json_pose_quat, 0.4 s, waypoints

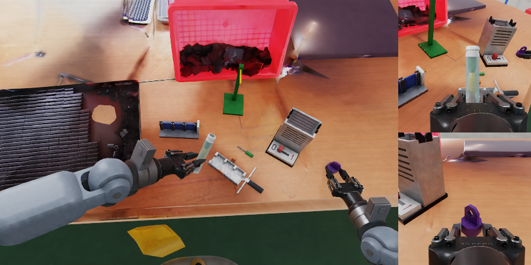R 417 -477 16, 86 -1 -51, 0 -100 0, 37. L 438 -27 123, 36 -72 -59, -77 -58 24, 25. Camera 155 0 901, 43 -3 -90, -5 -100 1
{"right": {"position": [0.417, -0.477, 0.016], "rotation": [0.003, 0.868, -0.001, 0.496], "gripper": 0.037}, "left": {"position": [0.438, -0.027, 0.123], "rotation": [0.294, 0.821, -0.348, 0.344], "gripper": 0.025}}

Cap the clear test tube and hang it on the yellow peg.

{"right": {"position": [0.421, -0.470, 0.070], "rotation": [0.000, 0.865, 0.001, 0.503], "gripper": 0.000}, "left": {"position": [0.461, -0.048, 0.138], "rotation": [0.294, 0.788, -0.335, 0.424], "gripper": 0.000}}
